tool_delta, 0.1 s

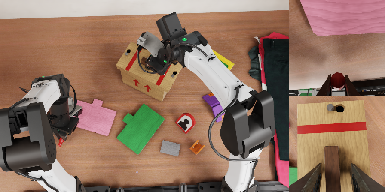R 23 744 408, -43 87 25, 53 2 85, 40. L -291 858 171, -15 88 -44, 95 1 -31, 17. Camera 896, 0 93 36, 100 0 0

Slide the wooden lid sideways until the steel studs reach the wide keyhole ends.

R500500500500500500499 L492502508500496500483
